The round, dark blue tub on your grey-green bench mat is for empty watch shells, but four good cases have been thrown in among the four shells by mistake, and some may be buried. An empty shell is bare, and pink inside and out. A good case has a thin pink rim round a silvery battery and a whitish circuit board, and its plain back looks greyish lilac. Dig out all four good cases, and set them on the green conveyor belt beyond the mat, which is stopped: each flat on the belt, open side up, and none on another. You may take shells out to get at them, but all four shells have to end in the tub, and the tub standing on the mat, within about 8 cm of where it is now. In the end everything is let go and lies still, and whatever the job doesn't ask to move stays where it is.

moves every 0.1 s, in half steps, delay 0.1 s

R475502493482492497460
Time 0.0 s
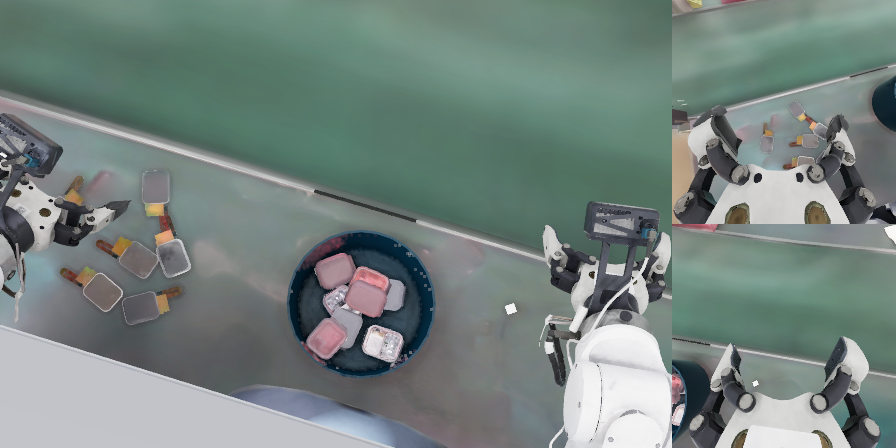C579 R575776301510558581599499489121e558767180 L427770320543559568584501446120e400756200

R450504486467484495460
R430490490460476491460
R423492487453474489469
R419490489451472490481e763326620
R443506475444470479492e730270646
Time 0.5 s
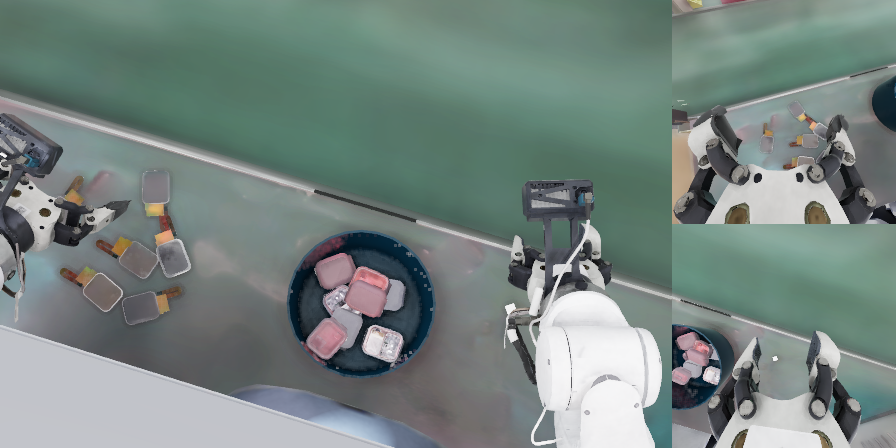C579 R557777297498581559600498507064e573760196 L427770320543559568584501446120e400756200

R450508471439472478500e635264664
R447506470435474478500e562270673
R447502470430474475500e505282676
R444498473429472473500e454296674
R444492481438478475500e419328654
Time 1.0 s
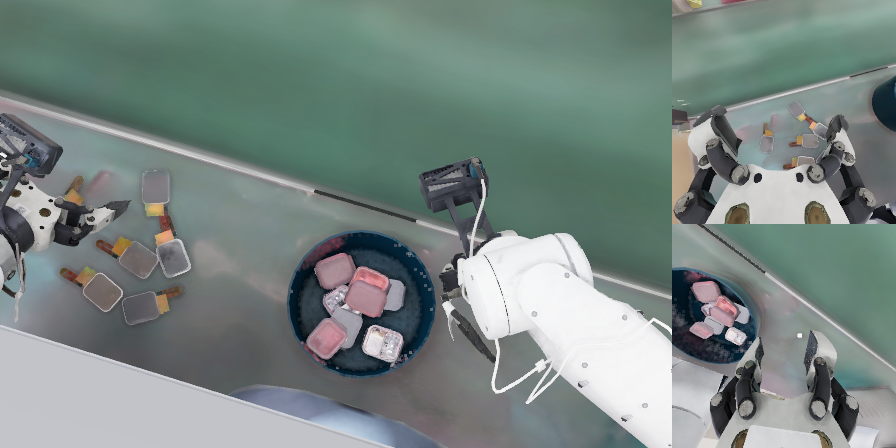C579 R538780289495599515594500534059e597722227 L427770320543559568584501446120e400756200

R448490495451484477500e396370621
R452500502480510483500
R454510499502534487500
R452516492510546493500
R448518486515552495500e464446519
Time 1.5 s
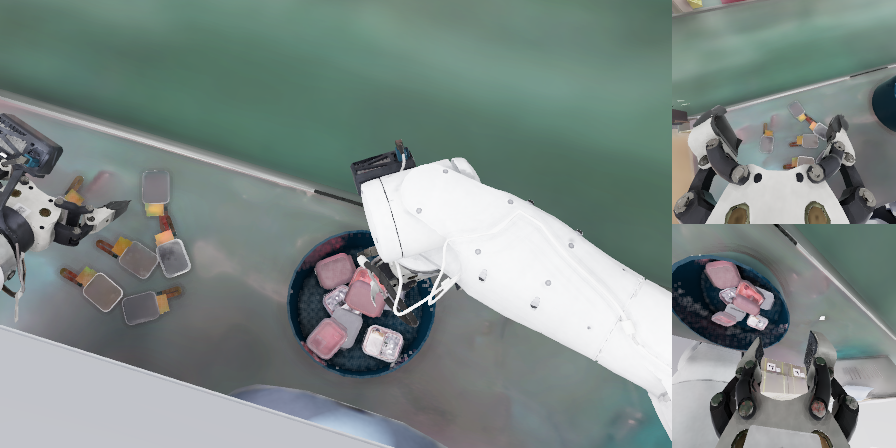C579 R524780286507599490597496525059e580698250 L427770320543559568584501446120e400756200

R445518483516552497500e420344524
R461514489522560489500e389318521
R471516494523570487500e379336513
R477520494526580484500e384370510
R494518500523576480500e397396504
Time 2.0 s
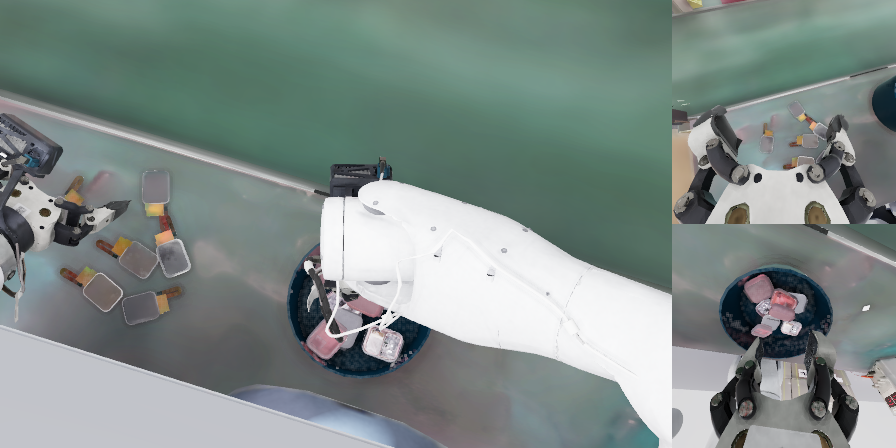C579 R508783282499600495600501497059e569684253 L427770320543559568584501446120e400756200

R508516500521570479500e406416501
R519512501517552478500e429438498
R525508501511534482500e453460497
R518502499505512490500
R508500498
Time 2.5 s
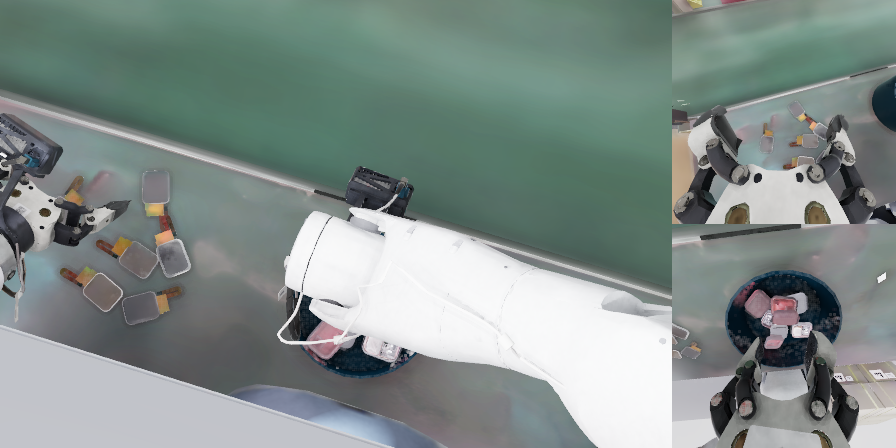C579 R507785282507600504593495464059e557672254 L427770320543559568584501446120e400756200

hold
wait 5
R499522498
R499544496501500502500
R500558494499500504500
R501556498499502504500e469510509
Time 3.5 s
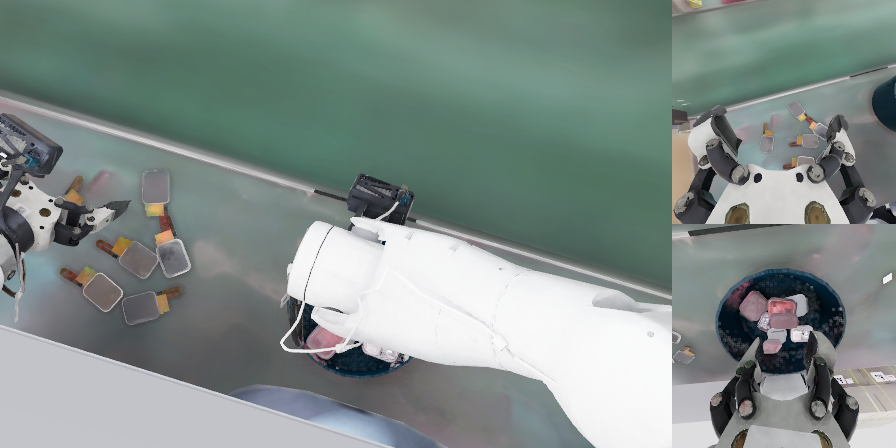C579 R507791281506600505594496465059e555674255 L427770320543559568584501446120e400756200

R502546499e461500508
R508534506
R505524509
R502522506
R500514506e482498501
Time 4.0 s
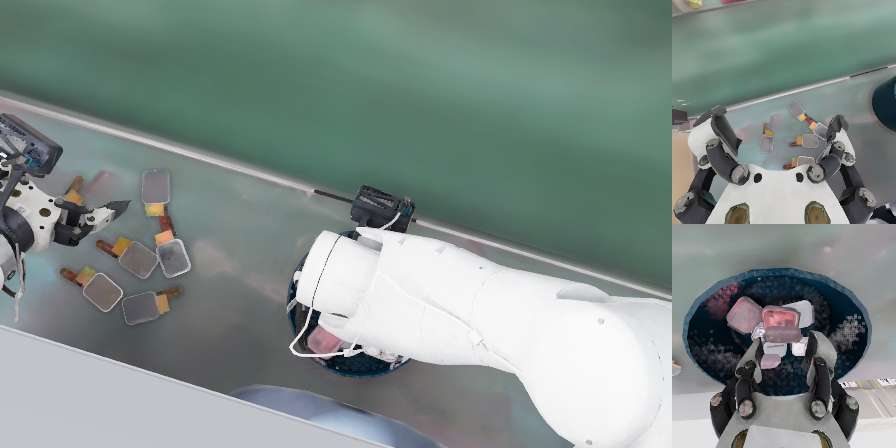C579 R507800281505600504593497465059e551676257 L427770320543559568584501446120e400756200

R500510506e479494500
R502502508502500499473
R502498508502502499473
R500498506502502499483
R500498506502500499486
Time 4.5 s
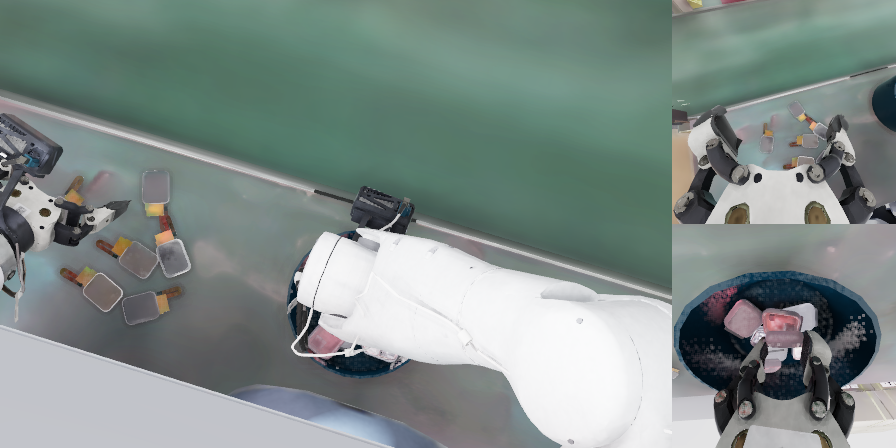C579 R507802281505600505593497464047e548676257 L427770320543559568584501446120e400756200

R499500504500500500486
R499500502500500500486
R499490502
R498480501
R498452499
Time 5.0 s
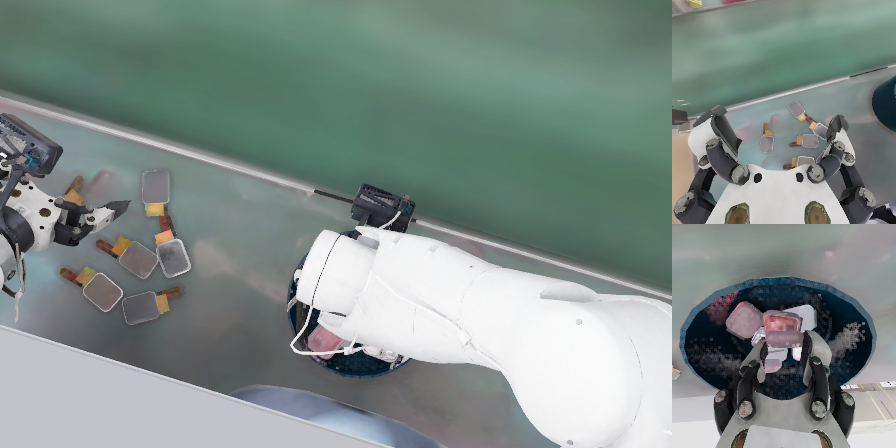C579 R507801282505600505593497464047e548675256 L427770320543559568584501446120e400756200

R499432496
R498422501
R498422499
R497454497e493456477
R497484497e488476489
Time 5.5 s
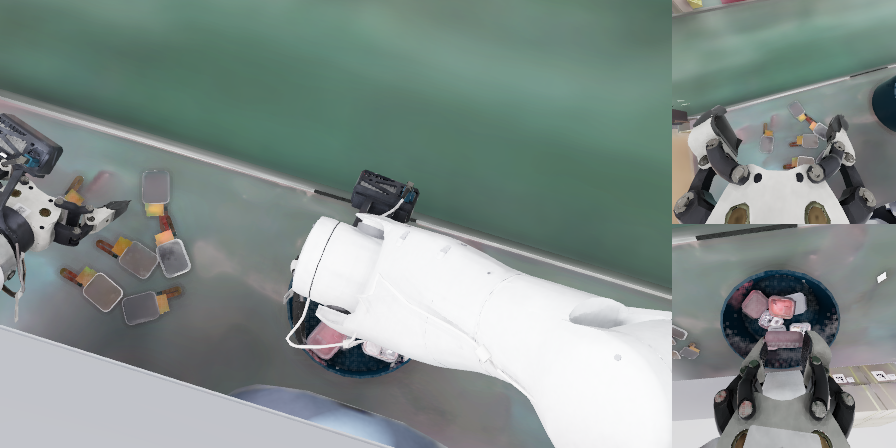C579 R507785282505600505593497464047e550665252 L427770320543559568584501446120e400756200

R505500494
R503502495
R501502496
R500502494
R501502496
hold
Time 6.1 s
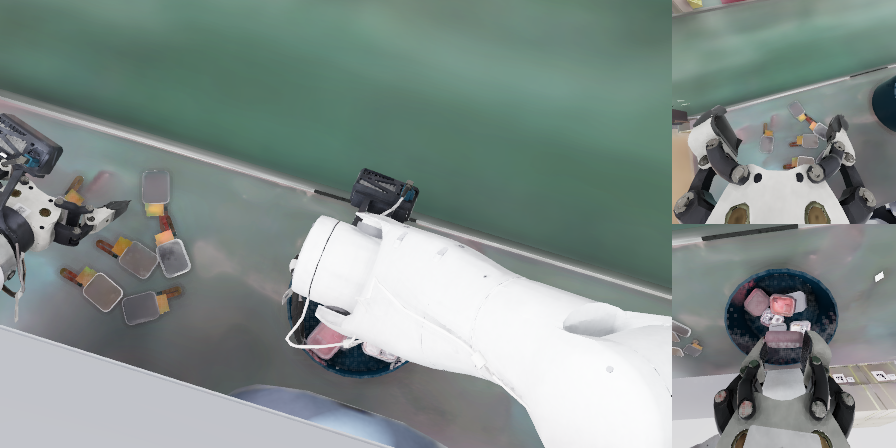C579 R507784282505600505593497464047e549662251 L427770320543559568584501446120e400756200

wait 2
R493502504498486507490
R486504510496472514490
R484504517495464518490
R484504524496458520490e512512505
R483508526496458520490
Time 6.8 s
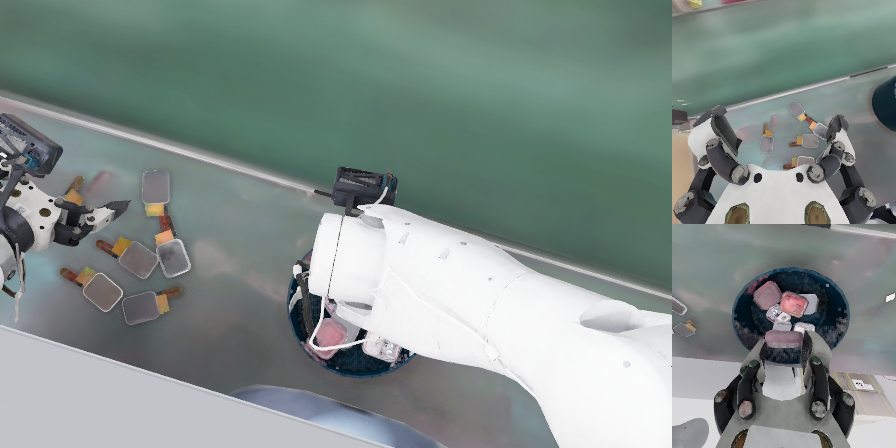C579 R504785283494600502599506487047e551664251 L427770320543559568584501446120e400756200

R481512529497460518490
R478518532499466517490
R476524530499468517490
R485542521501480510490
R493556512501494504490e506558521
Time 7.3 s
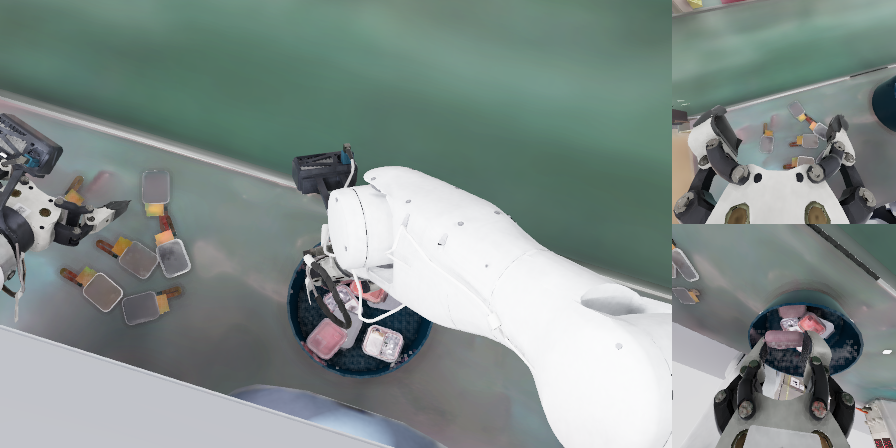C579 R499789288479598495595522521047e552670254 L427770320543559568584501446120e400756200

R497546503e511550516
R495530504
R496516507
R498512507
R500506506500500500514
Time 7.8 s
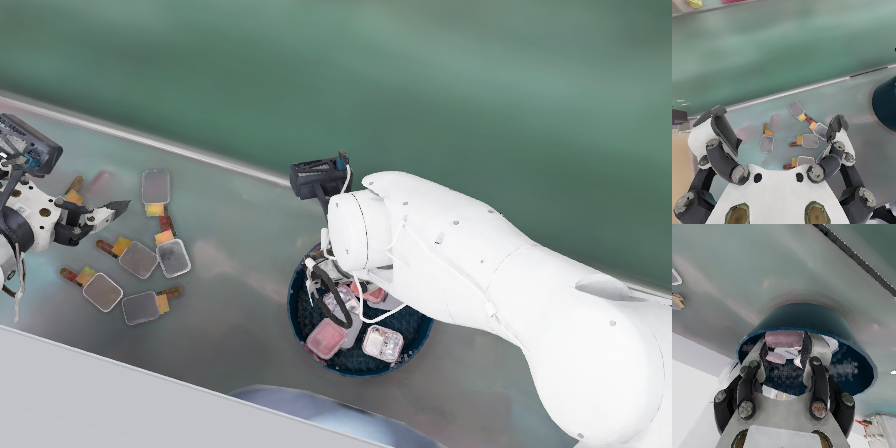C579 R498798288478597494595523522047e552678257 L427770320543559568584501446120e400756200

R502502506500500500510
R500500508502502499507
R500500506
R499500504
hold
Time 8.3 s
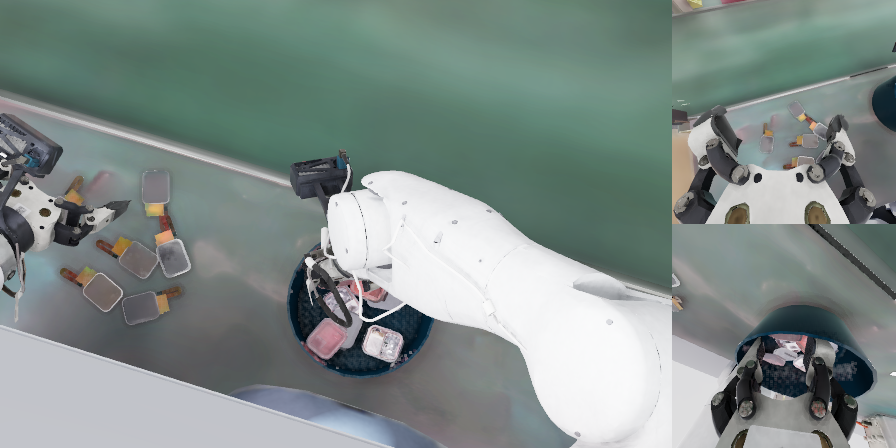C579 R498798289478597494595523522056e552679257 L427770320543559568584501446120e400756200

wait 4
R501482502
R501466502
R505448494499488498492
R509442483501478496492
R519462471502460493495e506464486
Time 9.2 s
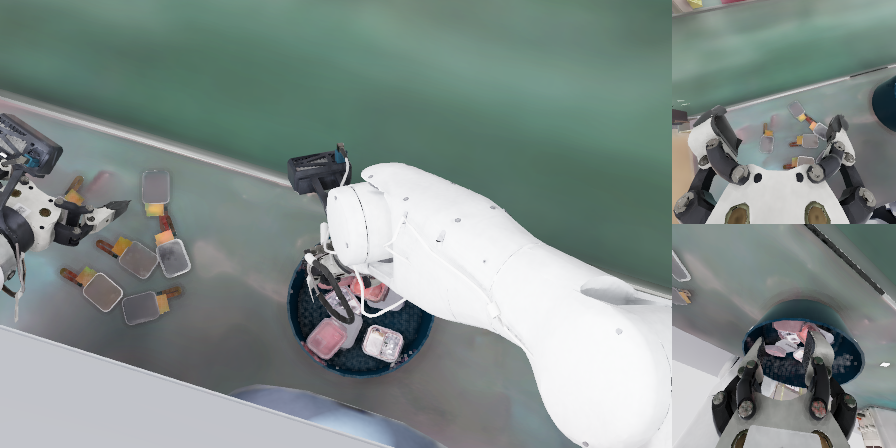C579 R499791289479598493594522527051e552674256 L427770320543559568584501446120e400756200

R525484459503446489500e501476489
R527496450500442487500
R525494451498440488500
R529496452497440489500
R533498450495440489500e501490496
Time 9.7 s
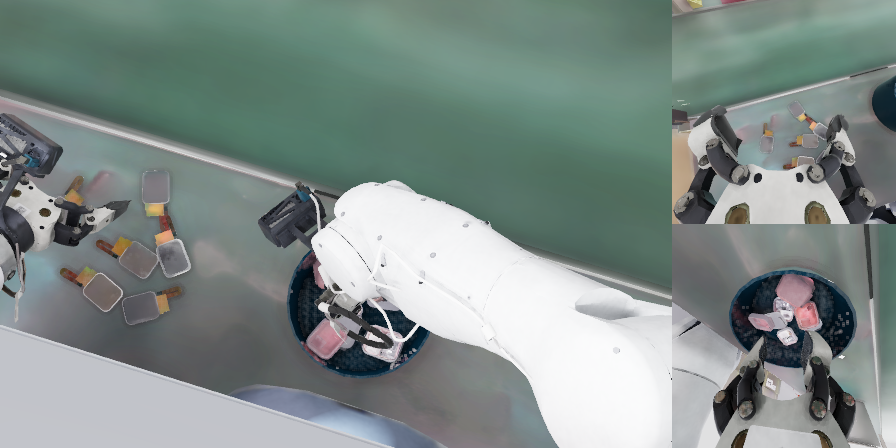C579 R505787280492599488572514569049e551667253 L427770320543559568584501446120e400756200

R531498455495446489500e508498498
R521498458491454492500
R513500467494466495500
R512498478497476497500
R507498488497488497500
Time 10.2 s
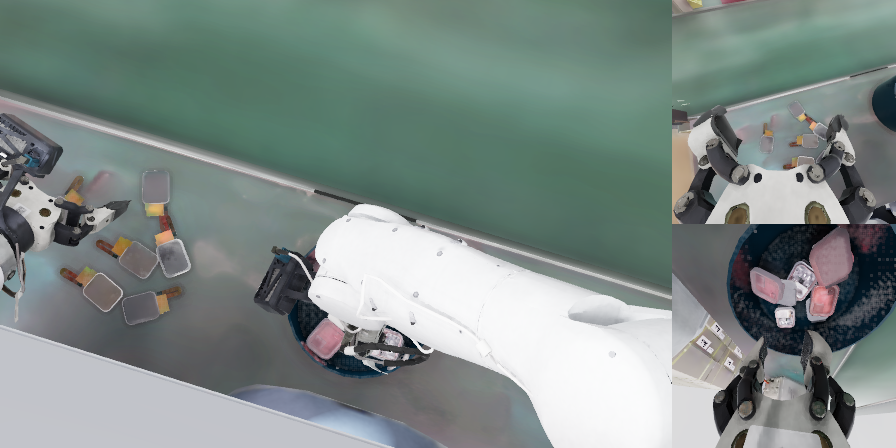C579 R511787272505599484540513591049e550666252 L427770320543559568584501446120e400756200

R504500493e507504502
R503500495e509506502
hold
hold
hold
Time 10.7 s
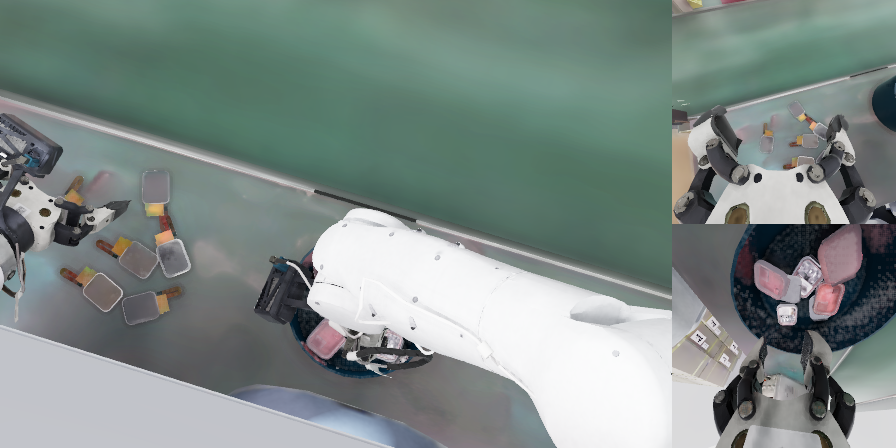C579 R512787271507598483537513592049e551667253 L427770320543559568584501446120e400756200

R501526498
R503550497500502500500
R503564497
R502564499e509560522
R501554498e513554517
R500540494
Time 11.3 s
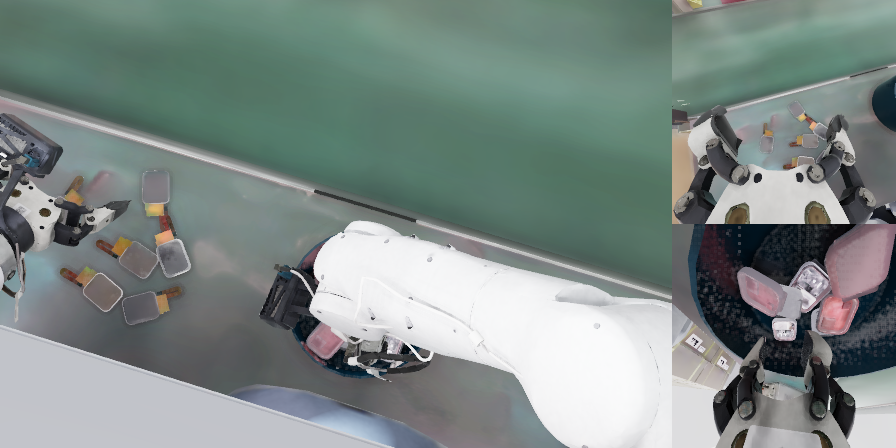C579 R513799270507598483537513592049e550675256 L427770320543559568584501446120e400756200

R499526498
R502520501
R502514501
R503510503e511516503
R501504504500502500476e511512501
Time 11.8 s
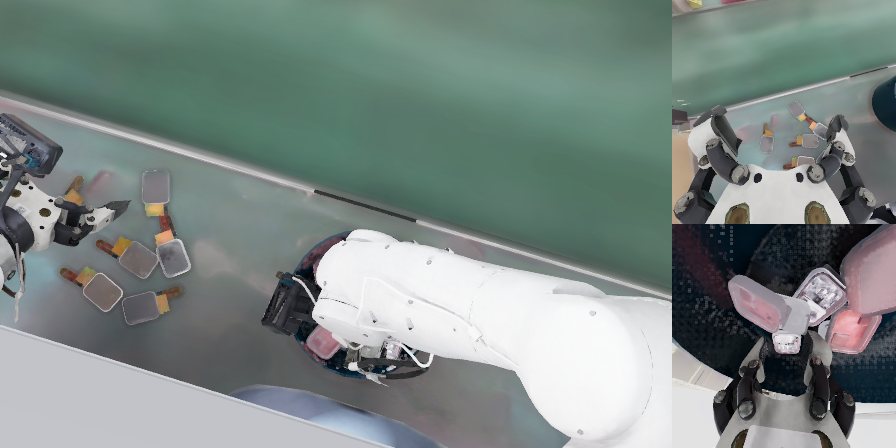C579 R513805269507598483537514592049e551680258 L427770320543559568584501446120e400756200

R499502502499502502476
R499500504500502500485
R499500504500502500489
R499500504500500500489
R499500502500500500489
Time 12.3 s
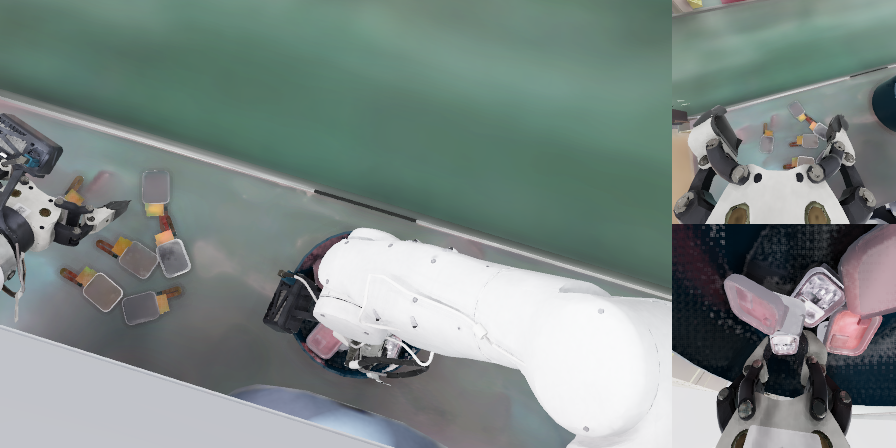C579 R513805269506598482538514591037e552681258 L427770320543559568584501446120e400756200

R499490502
R499480502
R499446504
R502416499
R501402502
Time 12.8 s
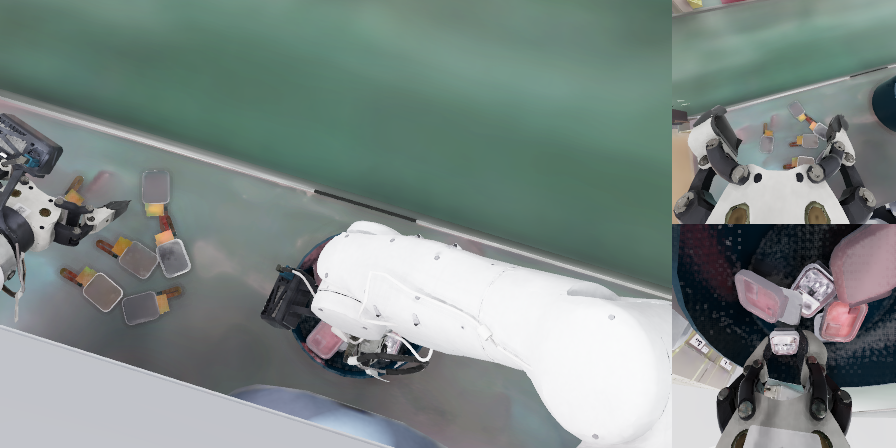C579 R513798270506598482539514591037e553678257 L427770320543559568584501446120e400756200

R500402500e539452472
R500442500e530478483
R496480499
R501500496
R501500496
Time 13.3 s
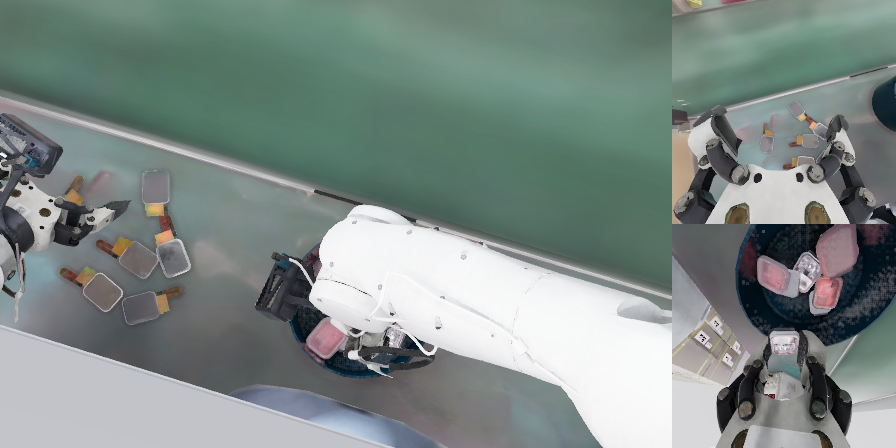C579 R512783271506598482539514591037e559669252 L427770320543559568584501446120e400756200

R501500496
R501500496
R501500496
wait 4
R519496534502498499490
R537494568506496500490
R555494607510498499490
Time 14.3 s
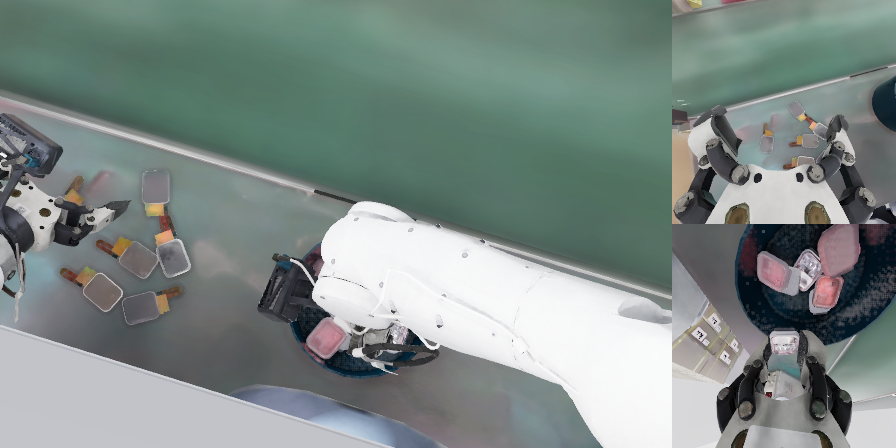C579 R514783274507598483535514592037e559670253 L427770320543559568584501446120e400756200

R559494614508498498490
R561500620508500498490e522546512
R561506620510498499490e521558515
R554530609509500502490
R552546604506500500490
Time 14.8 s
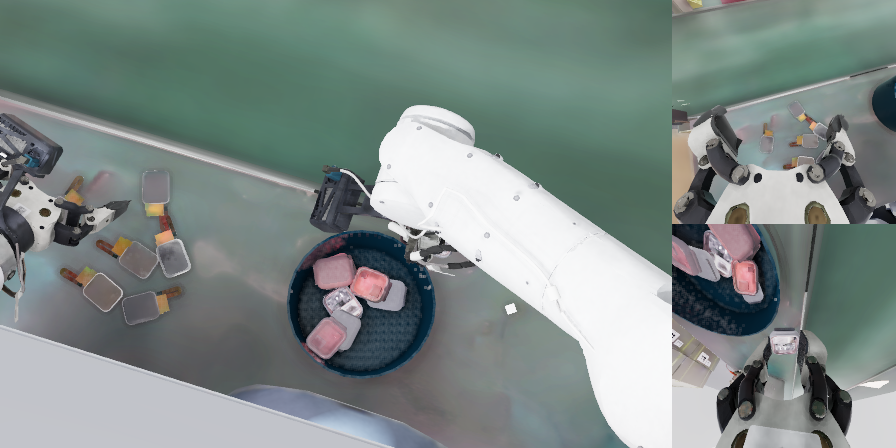C579 R529783302509599490531506595037e562679255 L427770320543559568584501446120e400756200

R551568593506498498490
R548578590506500498490
R532584559e471602515
R520584538502502499490e473596506
R504564513
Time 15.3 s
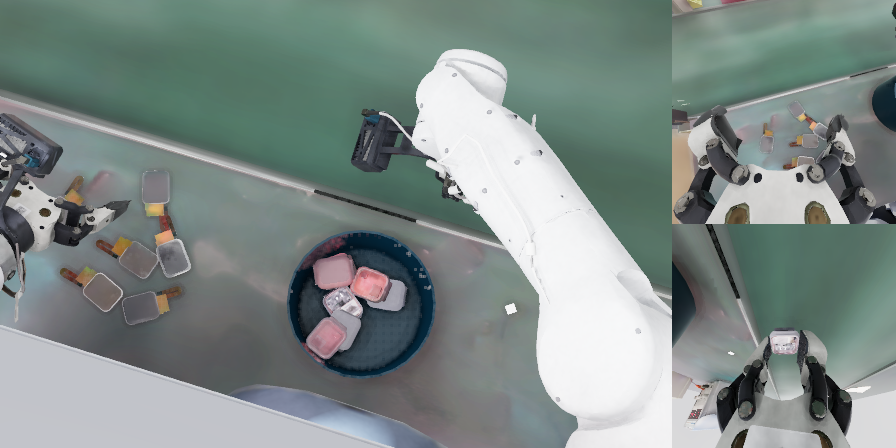C579 R540799322511599495528502596037e556698259 L427770320543559568584501446120e400756200

R499538504
R501518504
R502512501
R502506501502502499515
R505504503502502499515
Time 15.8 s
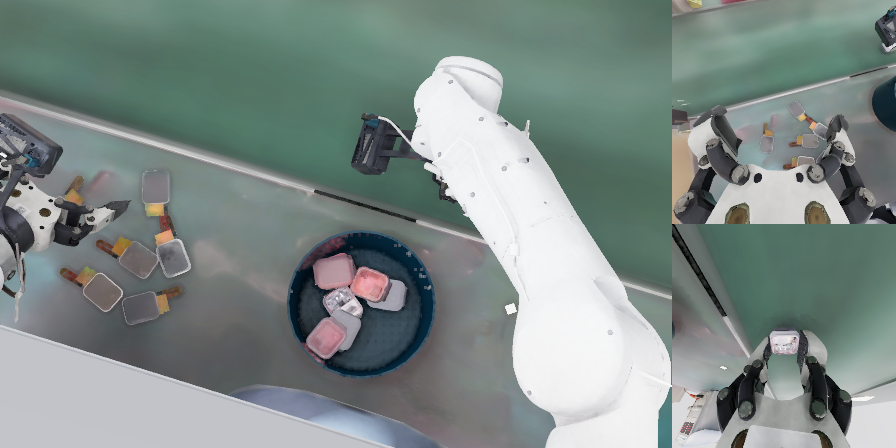C579 R539806323510599495529502596038e553706260 L427770320543559568584501446120e400756200

R502502499500500500512
hold
hold
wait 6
R500482500
R500464500
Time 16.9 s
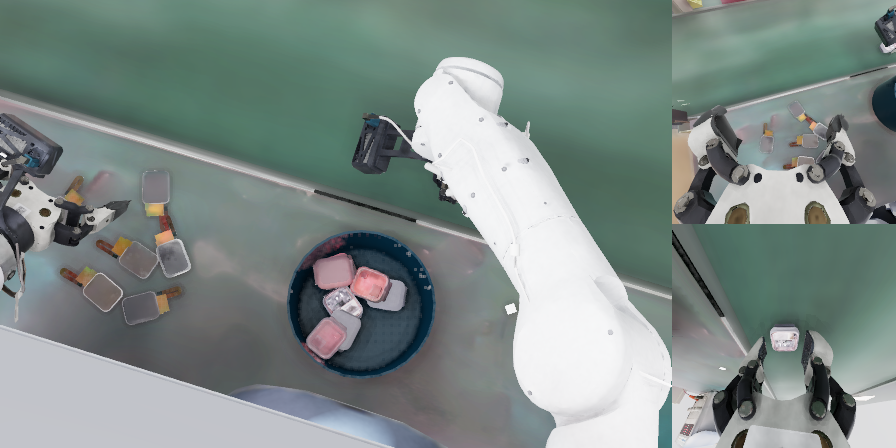C579 R540806323510599495529502596051e553705259 L427770320543559568584501446120e400756200

R489440491
R476426476
R462414457500500500500
R455408447502502499500
R443426434e532440482
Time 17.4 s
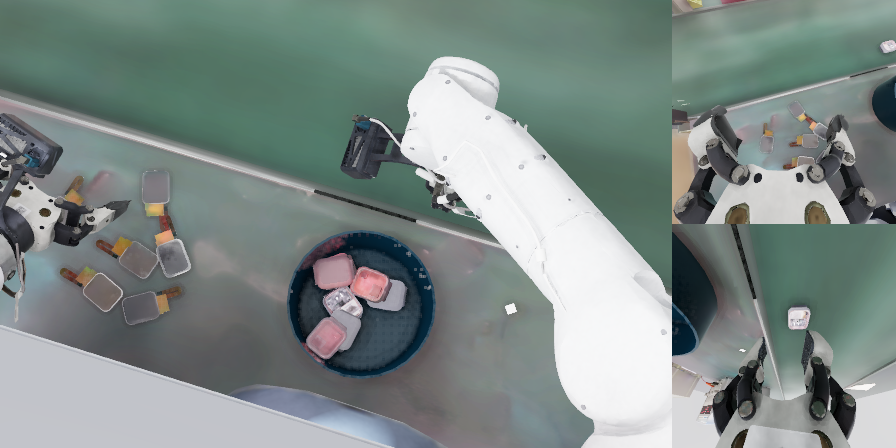C579 R535791316511599494531502595051e559692258 L427770320543559568584501446120e400756200

R438446425499500498500e525458484
R428480413
R426500412499500498500
R436516417
R440522426499500498500
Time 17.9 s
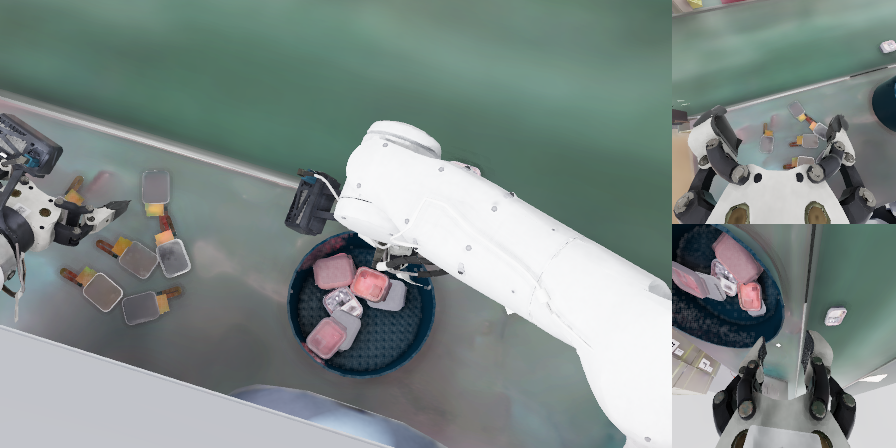C579 R520784297512599495534501594051e563683256 L427770320543559568584501446120e400756200

R457518446
R467514460
R484506480
R491502490
R495500497
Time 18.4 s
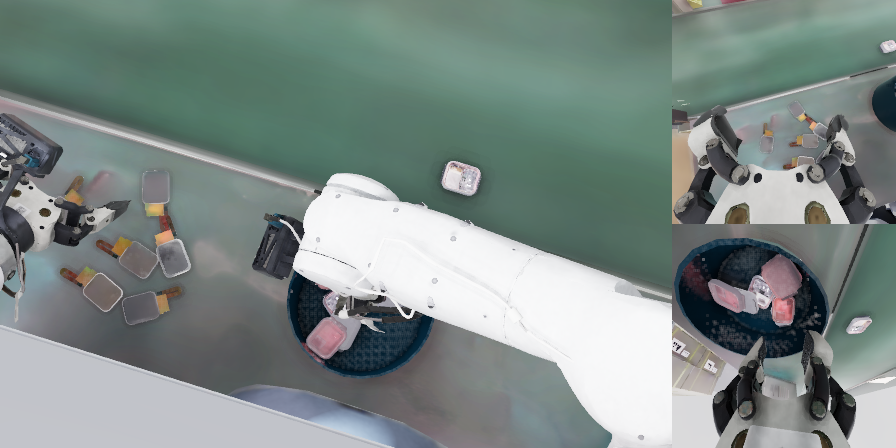C579 R513787287513599494535501594051e560683257 L427770320543559568584501446120e400756200

R495500497
R495500497
R495500497
R495500497
hold
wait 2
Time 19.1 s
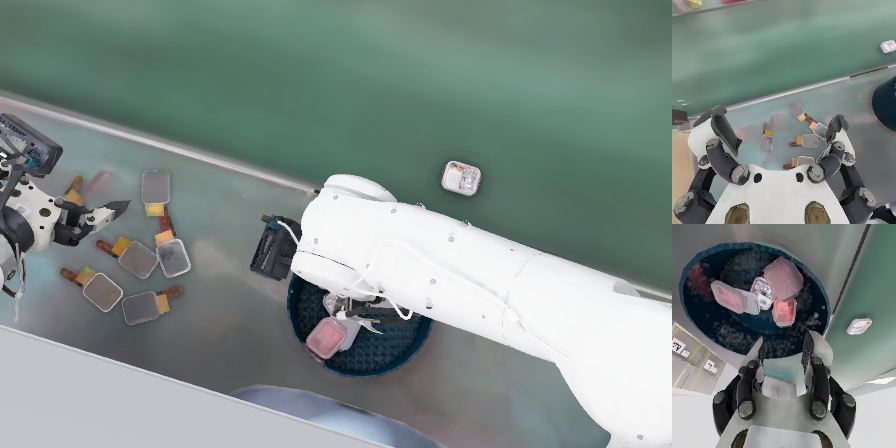C579 R512787287513599494534501594051e559684257 L427770320543559568584501446120e400756200

hold
R500520500498500501500
R500540500496502499500
R505550503
R504550507498502499500
R506542505
R509536503
